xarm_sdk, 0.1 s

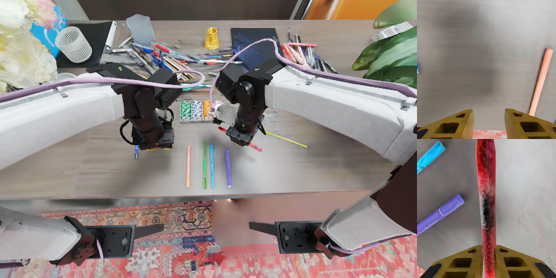R 277 -111 75, -1 -2 -100, 83 -56 0, 8. L 248 130 90, -2 2 -100, 6 -100 -2, 25. Camera 56 -2 553, 42 -2 -91, -2 -100 1
right.set_servo_cartesian([276.9, -110.9, 74.8, 179.9, 1.1, 56.2])
right.set_gripper_position(69)
left.set_servo_cartesian([248.3, 129.9, 90.4, -179.0, 1.1, 3.4])
left.set_gripper_position(224)

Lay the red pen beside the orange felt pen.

right.set_servo_cartesian([253.6, -29.7, 81.0, 179.8, 0.4, 28.7])
right.set_gripper_position(0)
left.set_servo_cartesian([269.1, 175.1, 105.7, -180.1, 0.3, 1.9])
left.set_gripper_position(227)
